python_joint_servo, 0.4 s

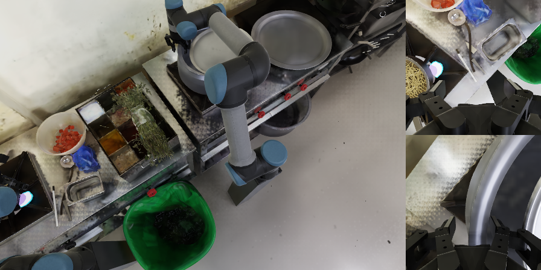R joints -182 -58 72 -104 -90 38, 709 -371 196, 0 0 -100, -64 -77 1, 51. L joints -204 -118 117 -90 -91 17, 326 470 320, 1 -2 -100, -66 -75 1, 85. Camera -156 -51 1214, 34 -18 -92, -47 -88 0
right.servo_j([-3.184, -1.010, 1.261, -1.816, -1.573, 0.657])
right.gripper.move(0.051)
left.servo_j([-3.562, -2.053, 2.034, -1.569, -1.588, 0.303])
left.gripper.move(0.085)

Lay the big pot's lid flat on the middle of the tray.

right.servo_j([-3.191, -1.036, 1.220, -1.752, -1.569, 0.652])
